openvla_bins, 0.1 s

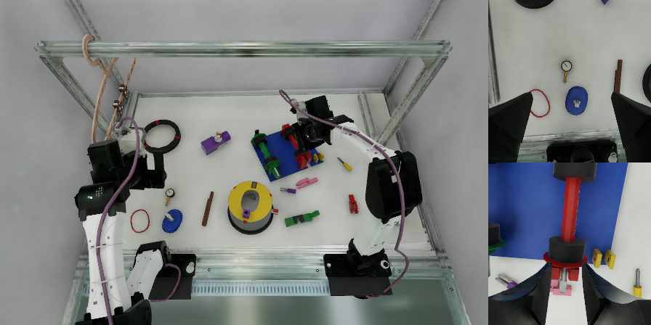R 215 -63 1019, -20 1 98, 89 -41 19, 35. L -274 30 805, 8 -31 95, 100 4 -7, 89. Camera 969, -4 -51 -86

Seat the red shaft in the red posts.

132 130 116 127 125 108 99 128 128 128 128 128 128 253
